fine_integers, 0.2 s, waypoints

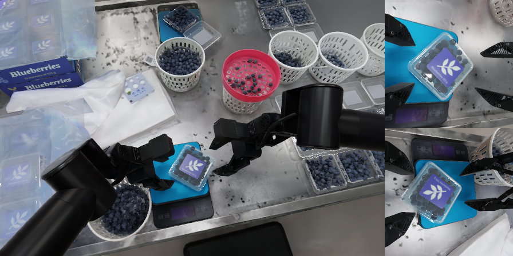R 335 127 108, 4 50 -86, 99 -11 -1, 67. L 337 273 79, 4 -47 -88, -100 -7 0, 67. Camera 135 249 826, 40 -10 -91, -21 -98 1
33536,12697,10776,-20350,-18156,-5379,6711,33738,27296,7926,20260,-18825,5093,6688

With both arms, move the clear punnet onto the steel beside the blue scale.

34704,12007,8860,-19009,-19893,-4774,6740,33734,26951,6648,20255,-18765,5085,6779
